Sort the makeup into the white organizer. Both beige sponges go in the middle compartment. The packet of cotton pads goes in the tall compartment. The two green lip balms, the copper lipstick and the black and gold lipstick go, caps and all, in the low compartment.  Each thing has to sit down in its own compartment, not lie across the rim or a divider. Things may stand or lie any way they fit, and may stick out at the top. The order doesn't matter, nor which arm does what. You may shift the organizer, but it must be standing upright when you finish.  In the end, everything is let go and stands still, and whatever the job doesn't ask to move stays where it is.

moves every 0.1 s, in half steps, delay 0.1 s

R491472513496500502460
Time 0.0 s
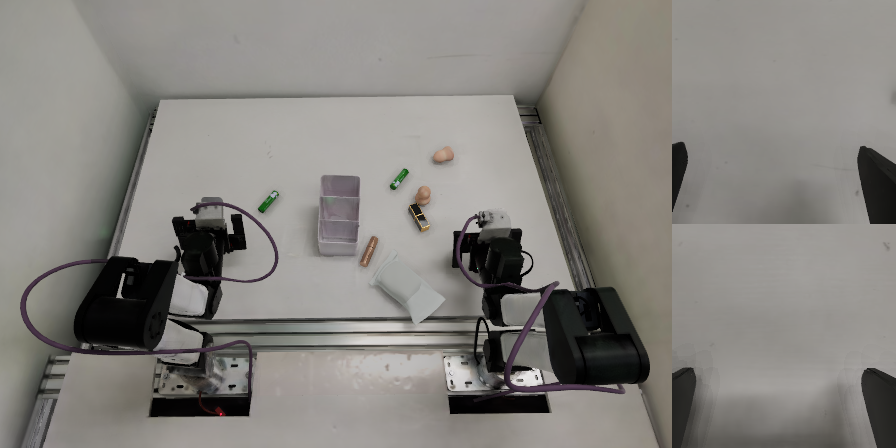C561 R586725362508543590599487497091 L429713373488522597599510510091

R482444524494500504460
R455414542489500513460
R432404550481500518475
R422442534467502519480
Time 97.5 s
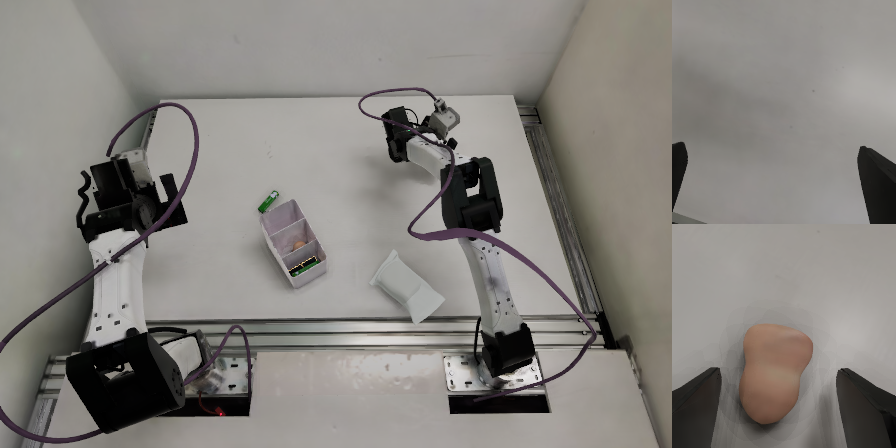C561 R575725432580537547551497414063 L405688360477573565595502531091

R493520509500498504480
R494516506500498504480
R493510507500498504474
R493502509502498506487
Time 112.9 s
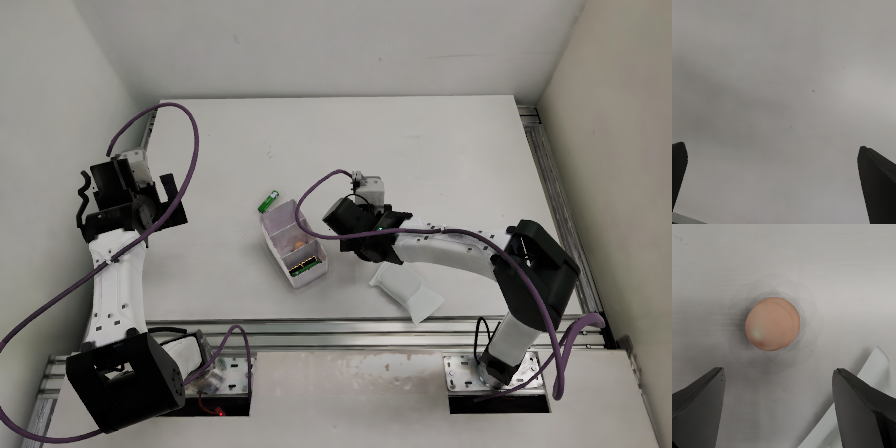C561 R516711360500571570600499501058 L405688360477573565595502532091

R502504498
R502504498
R502504498
hold
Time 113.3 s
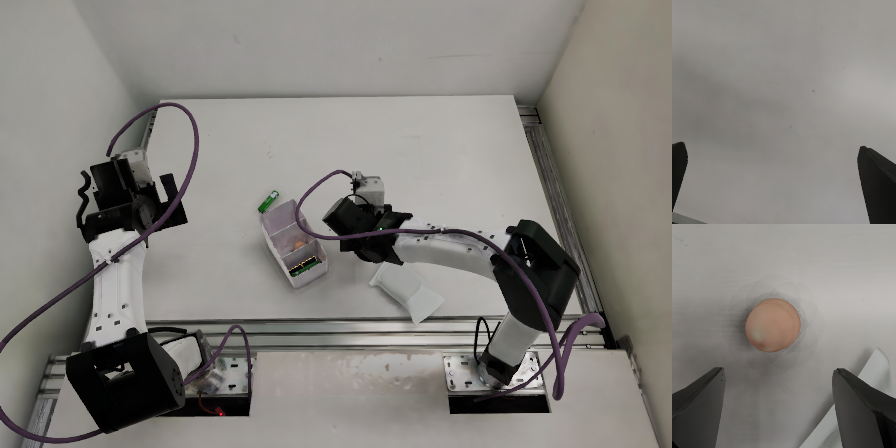C561 R516712360500571570600499501058 L405688360477573565595502532091

hold
R495512514
R492522531
R492522531
R490538531
R488544525
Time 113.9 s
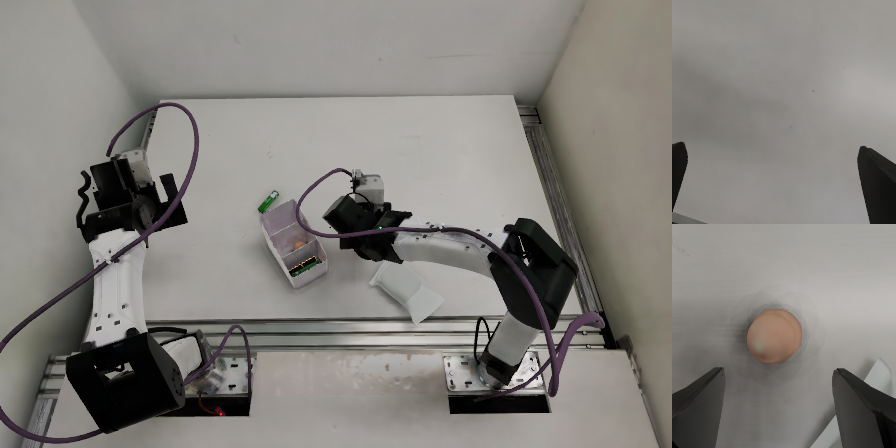C561 R516712362500570571600499500058 L405688360477573565595502532091

R486544521
R487540517
R491540513
R493540509494498500500
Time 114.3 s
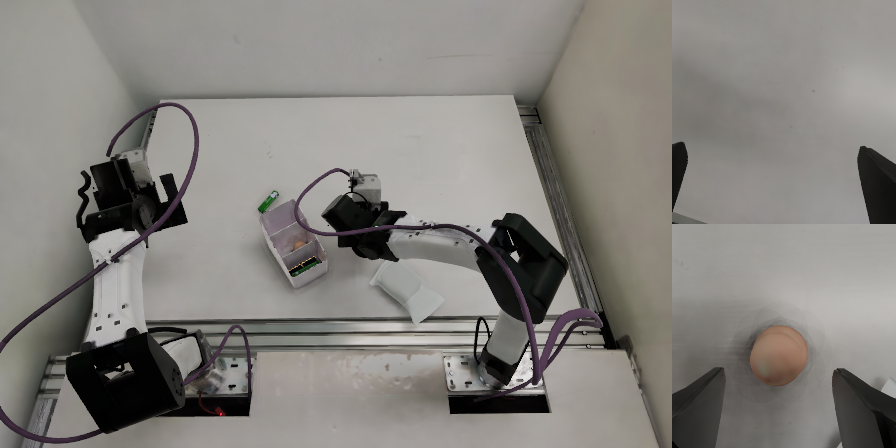C561 R515715365500570572600499500058 L405688360477573565595502532091

R496544504494498498500
R498546502492498499500
R498546502492498499500
R498544502492498499500
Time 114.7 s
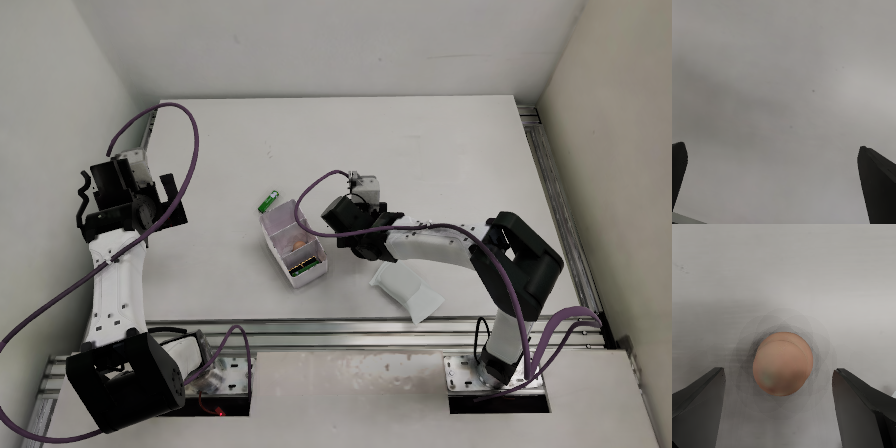C561 R514718366500569572600500500058 L405688360477573565595502532091

R498538500492498499484
R498534498492498499484
R498530498492498499477
R498530498492498499487
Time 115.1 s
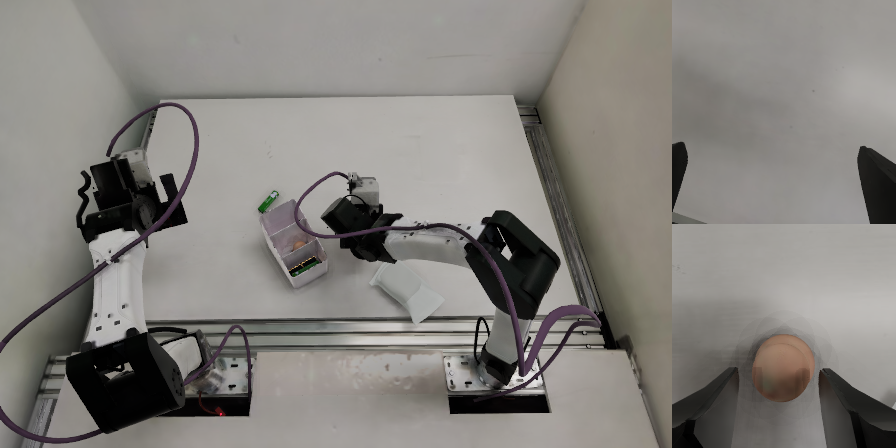C561 R514719366500569572600499500042 L405688360477573565595502532091

R500530498492498499491
R500530498492498499500
R500526498494500498500
R500516498
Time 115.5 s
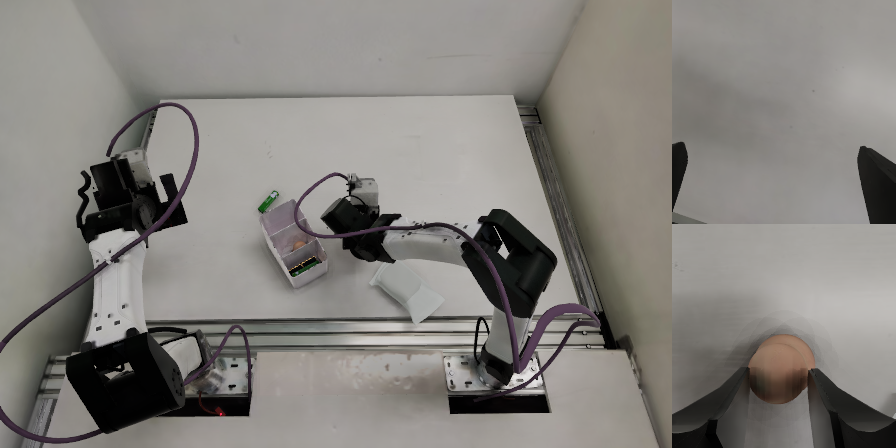C561 R514722366500571571600499501031 L405688360477573565595502532091

R500506498
R500502498498500502488
R500500500500500502488
R500498500500500502491
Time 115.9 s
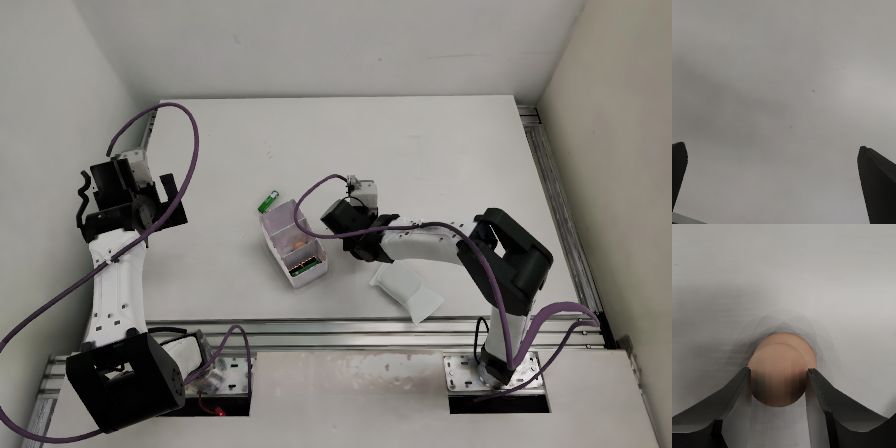C561 R514723366500572570600499501026 L405688360477573565595502532091

hold
hold
hold
R500498500500500500477
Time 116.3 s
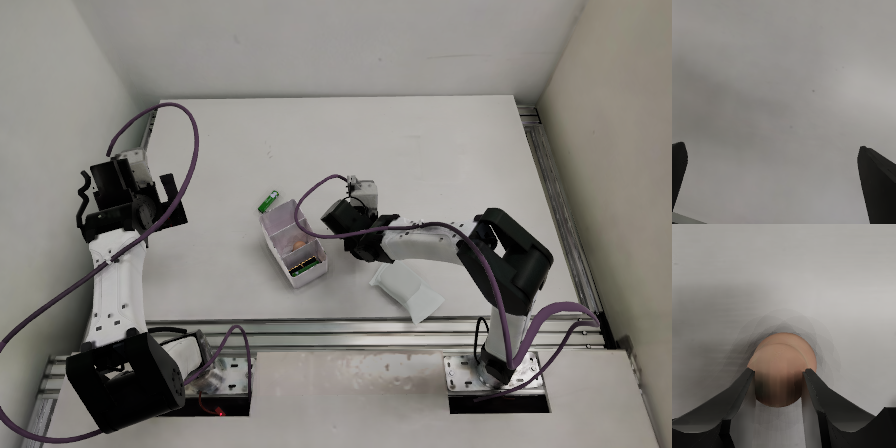C561 R514723366500572570600499501024 L405688360477573565595502532091

hold
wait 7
R498472500500498500490
R496448498498494500490
R476418502496484498490
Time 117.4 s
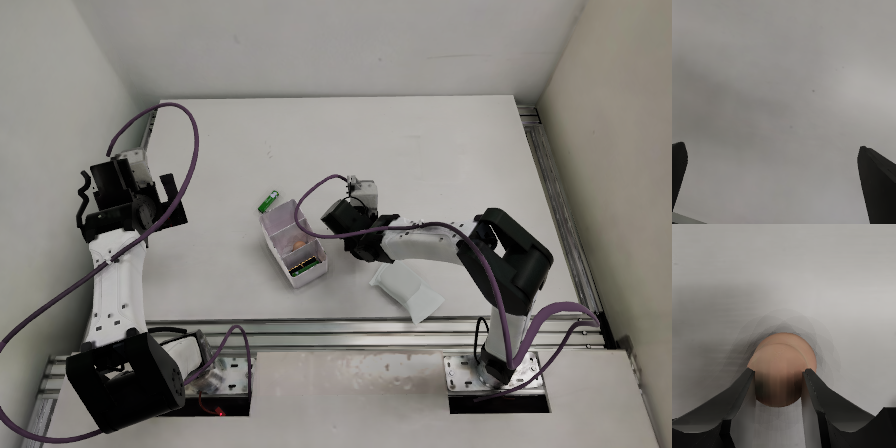C561 R514723366500572569600499501024 L405688360477573565595502532091

R454390506496476498490
R435366517496468500490
R433362519494462498490
R433374509489458493490
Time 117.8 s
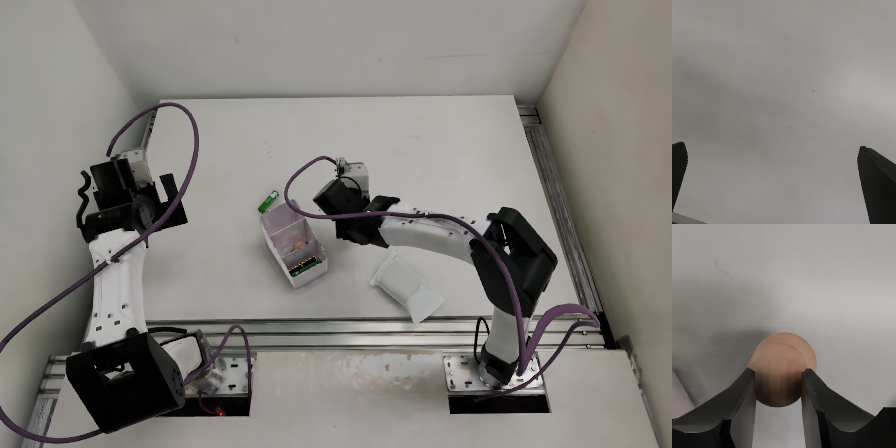C561 R507709369492573568599501511024 L405688360477573565595502532091

R428392498487456489490
R428436478485460485490
R429478460482464481490
R433502445482466479490
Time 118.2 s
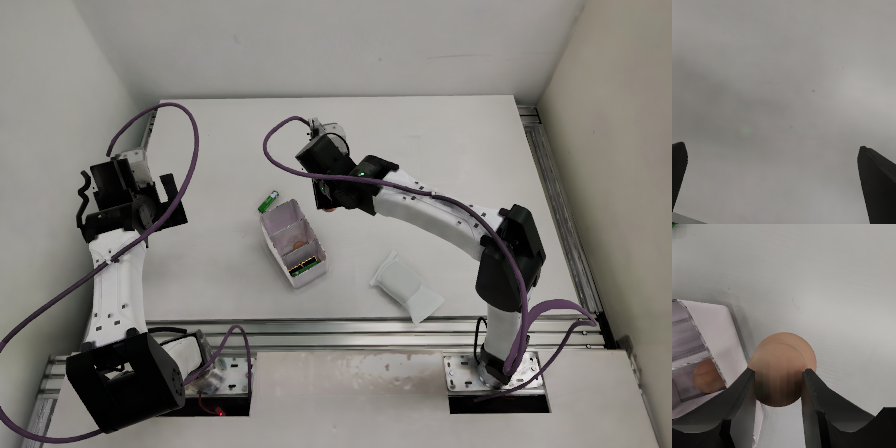C561 R494688373479573565596504527024 L405688360477573565595502532091

R425508438487466483490
R427506442489470489490
R434504449491474491490
R441504459493478493490
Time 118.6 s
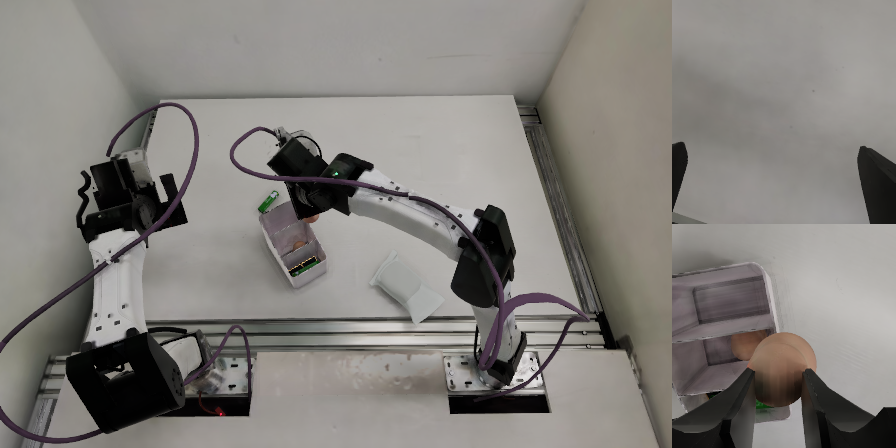C561 R483687365474578557591501541024 L405688360477573565595502532091

R462504471496484494490
R470512474496486494490
R474514476498488496490
R468514478498488496490
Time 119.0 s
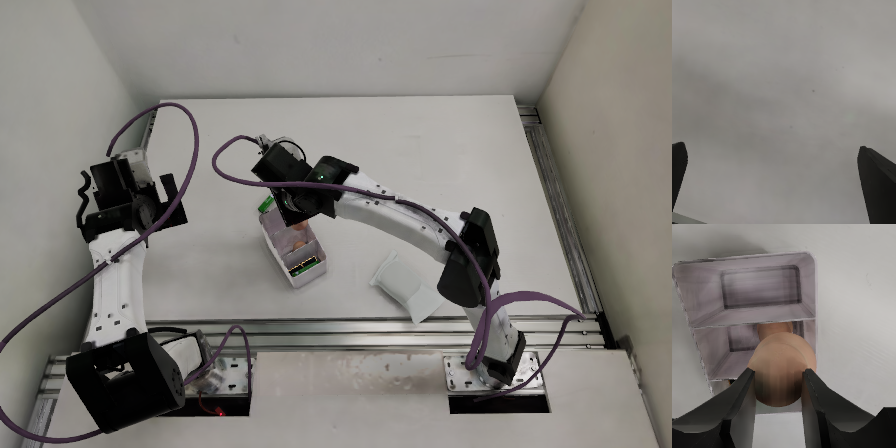C561 R478688361472580553588500547024 L405688360477573565595502532091

R466514479498488498490
R464512481498488498490
R471510484500490498490
R475512486500490500490
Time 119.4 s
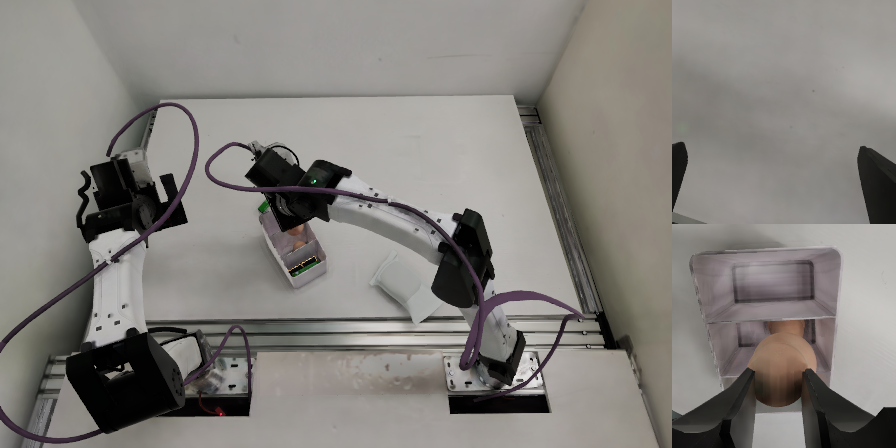C561 R475690359471581551587500550024 L405688360477573565595502532091

R477516486500490500490
R479516488500490500490
R481516489500492500490
R481512491502492500490
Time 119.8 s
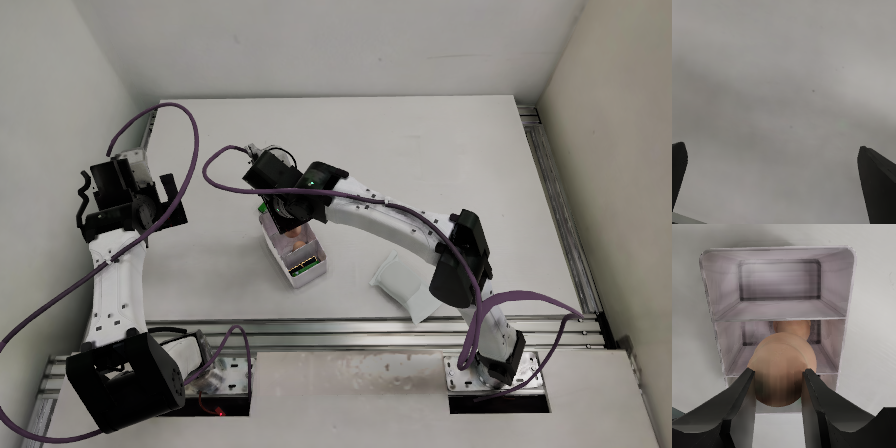C561 R474691359470581550586500552024 L405688360477573565595502532091

R481510491502494500490
R483510491
R483510493
R486510495
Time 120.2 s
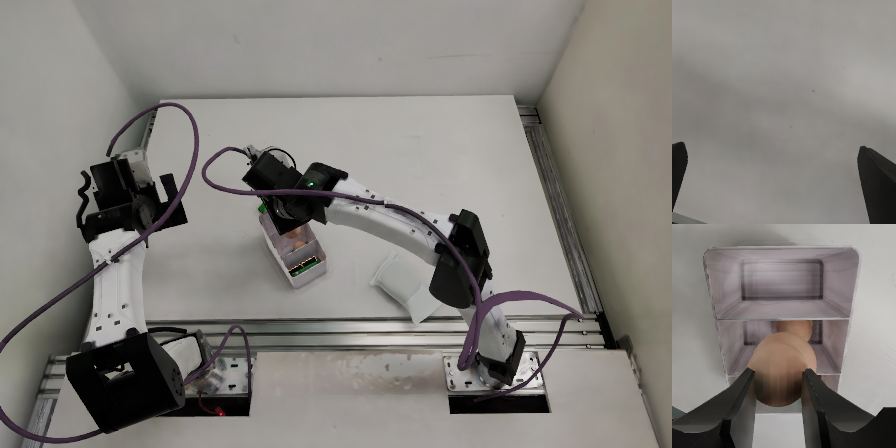C561 R474691358469581550585500553024 L405688360477573565595502532091

R490510499
R496508500
hold
hold
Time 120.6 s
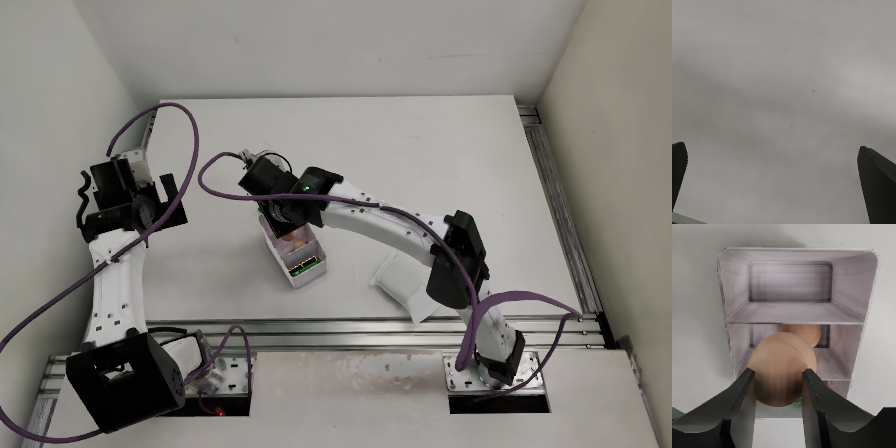C561 R472692357469581549584499554024 L405688360477573565595502532091

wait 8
R500518500
R500540500
R500562500
R496560500
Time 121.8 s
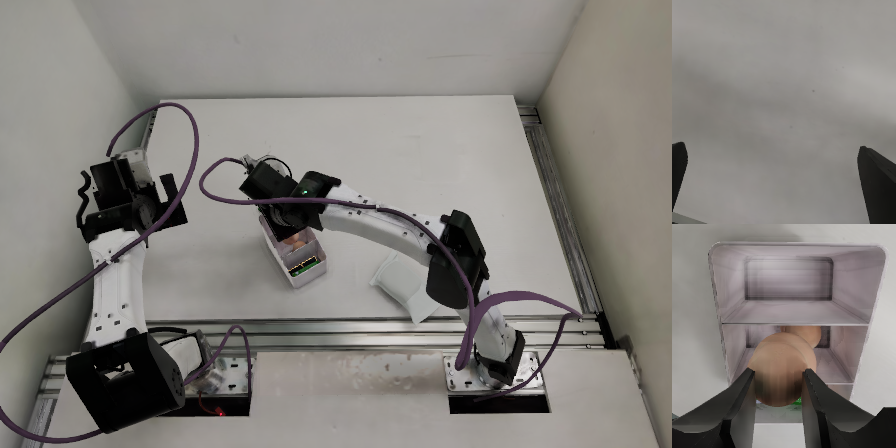C561 R473698357471583548584498554024 L405688360477573565595502532091

R488542505505500510490
R487512507505500512490
R487504507505500512490
R487498507505500512490
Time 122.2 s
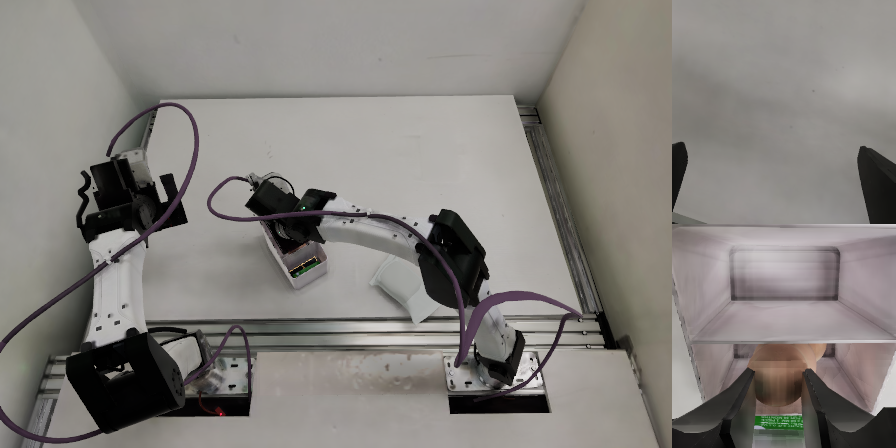C561 R474709357472583548584497554024 L405688360477573565595502532091

R488502505505500510490
R492502503503500508490
R492498505503500508490
R496502502
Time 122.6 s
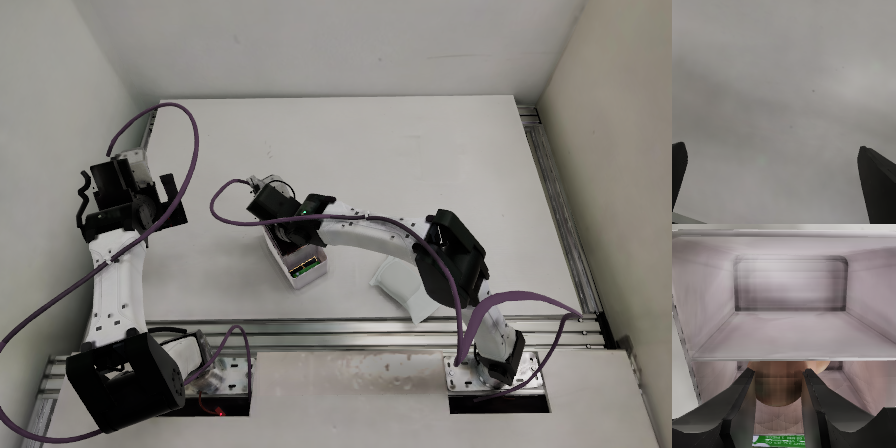C561 R472712357470582549584499554024 L405688360477573565595502532091

R500508500
R504512498
R508516495
R508514495
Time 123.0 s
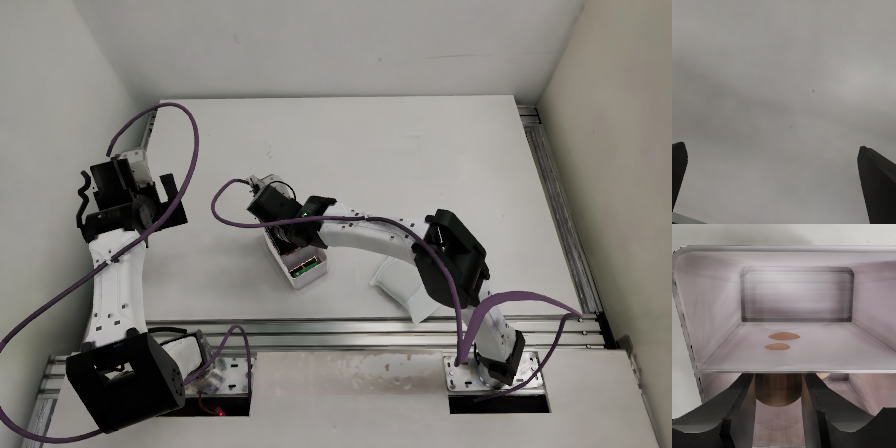C561 R471712358467580550584500554024 L405688360477573565595502532091

R510514495
R510514495
R510514495
R510514495
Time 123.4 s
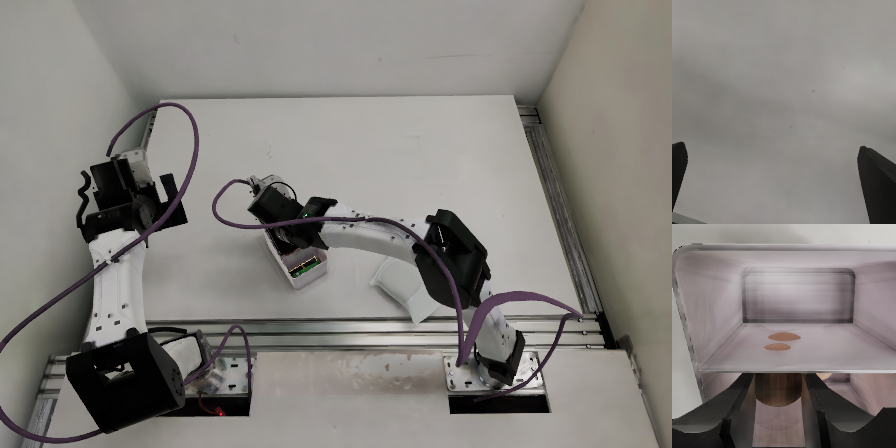C561 R471712358467580550584501554024 L405688360477573565595502532091

R510514495
R510514495
R510514495
R510514495498500496516
R510514495498500496516
R510512495498500496515
R504504498
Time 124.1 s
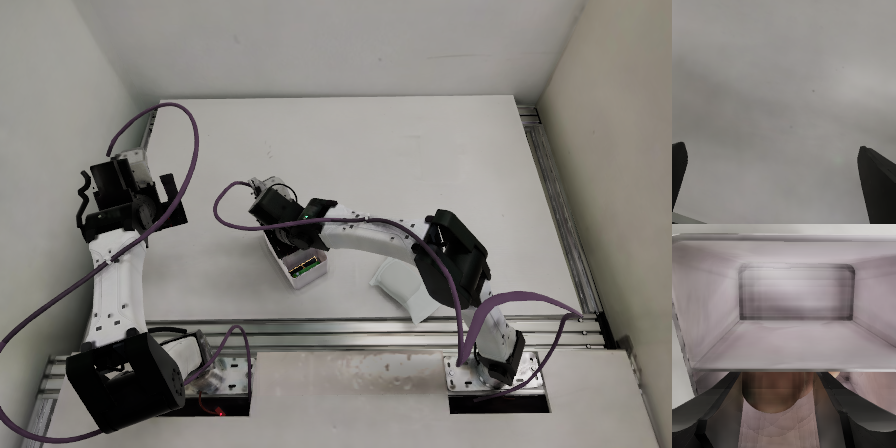C561 R472714357468580550584500555038 L405688360477573565595502532091

hold
R500496500
R500496500
hold
R498496500
R498496502
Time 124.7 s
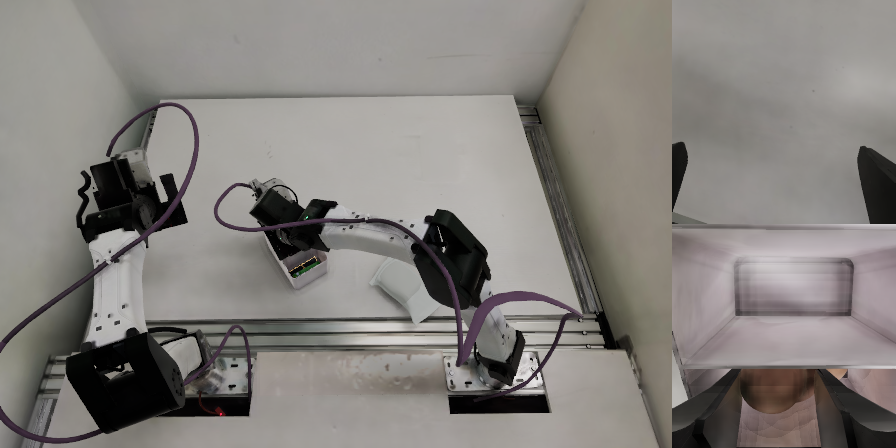C561 R473714357468581550584499555038 L405688360477573565595502532091

R498496502
R496494502
R496496502
R496494502
R496496502
R496496502
hold
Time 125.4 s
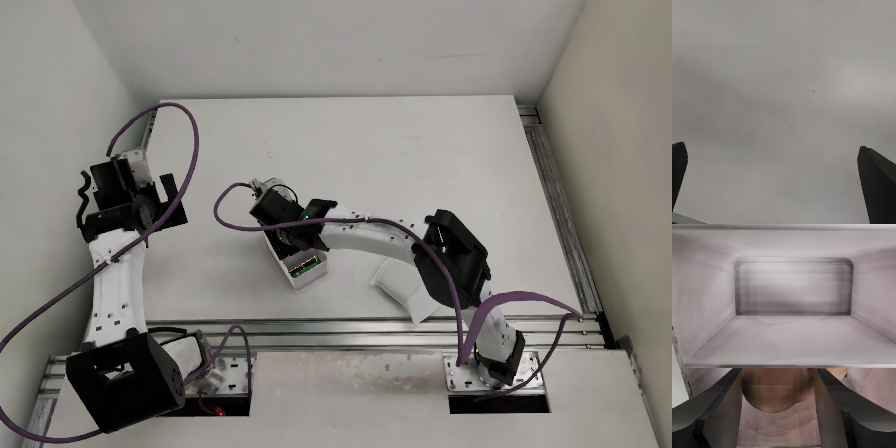C561 R472714357468581550584499555038 L405688360477573565595502532091

hold
hold
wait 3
R502502500500500500493
R500502500500500500493
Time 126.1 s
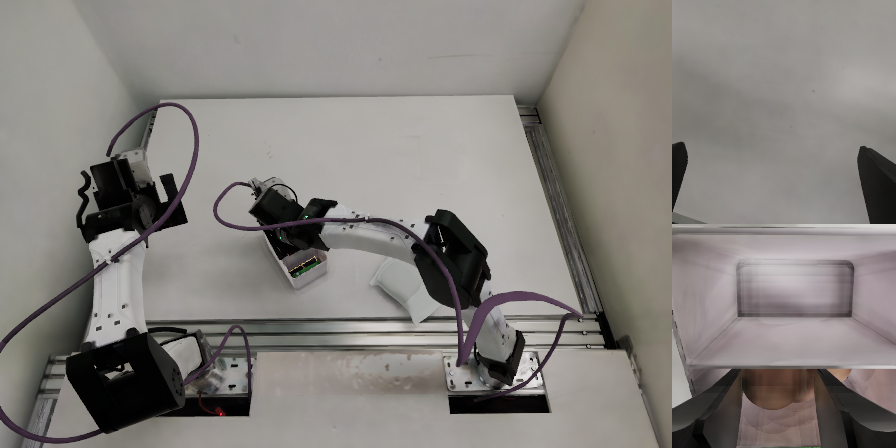C561 R472714357468581550584500555038 L405688360477573565595502532091

R502502500500500498483
R500500500500500500488
R500502500500500500491
R500502500500500500495
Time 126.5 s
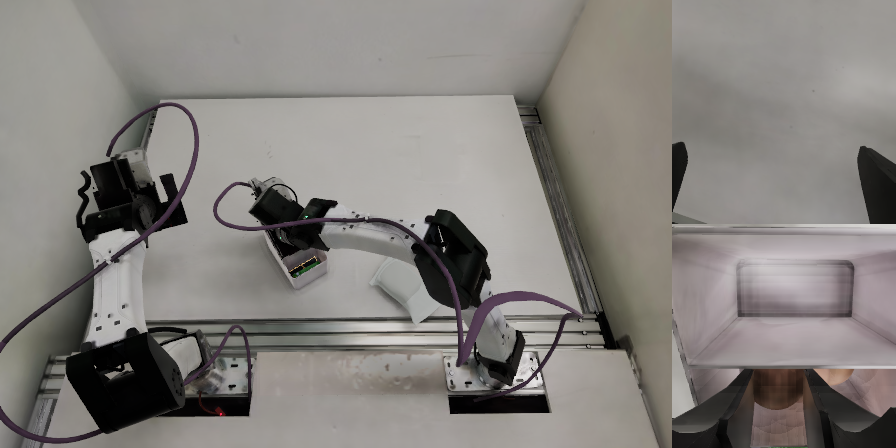C561 R472714357468581550584500555025 L405688360477573565595502532091

R502502500500500498495
R500502500500500500495
R500500500500500500475
hold
hold
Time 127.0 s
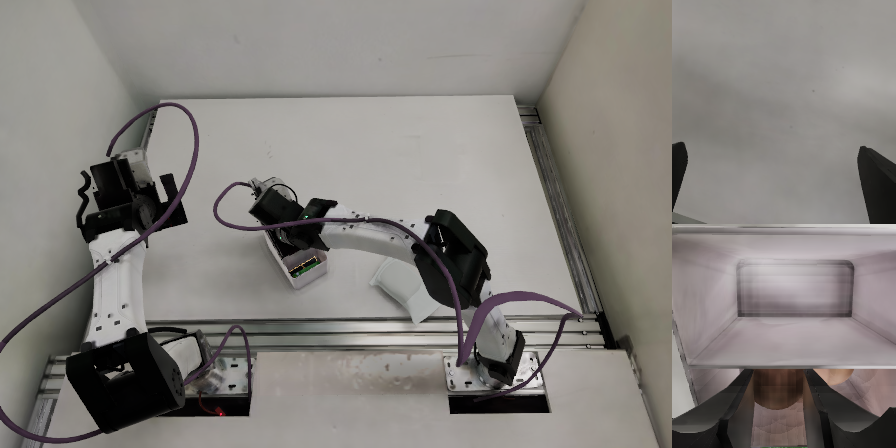C561 R472714357468581550584500555025 L405688360477573565595502532091

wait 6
R500498498489500507490
R498492496479500516490
R493488493468498525490
R491484491462500531490
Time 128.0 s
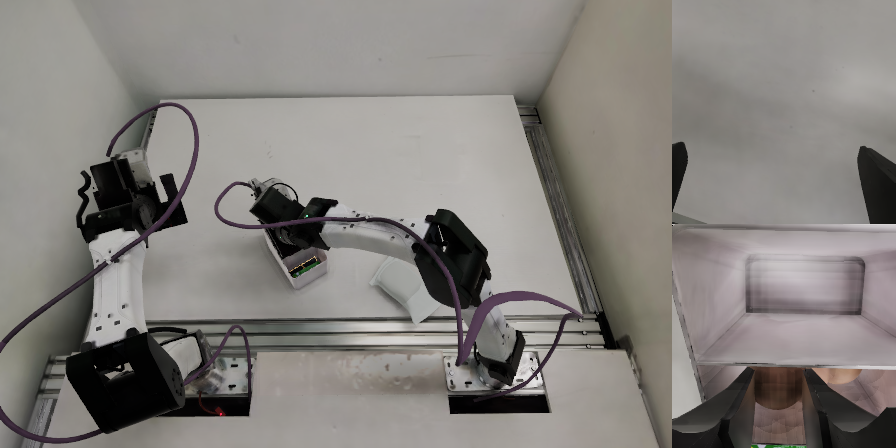C561 R472714356465582545583504556024 L405688360477573565595502532091

R489482487464500531490
R484480481468500531490
R484482479476498524490
R486482481483498519490
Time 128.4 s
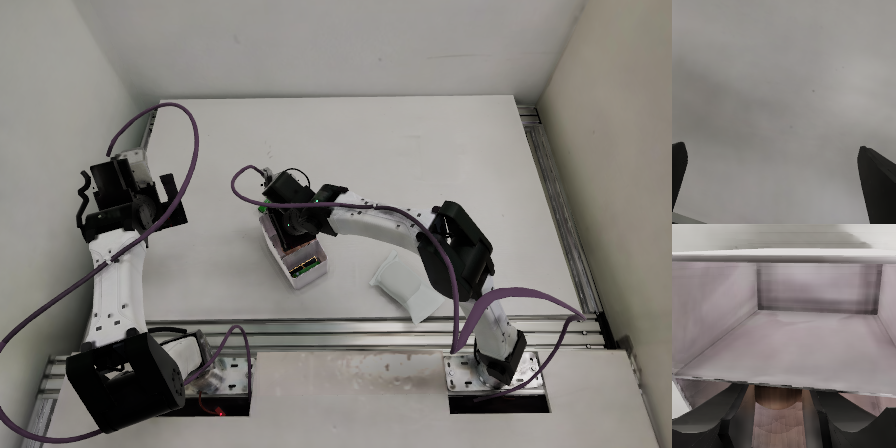C561 R472715357457584533582521553024 L405688360477573565595502532091

R487482485491500515490
R489484489495500512490
R493486493497502510490
R496486494499502508490
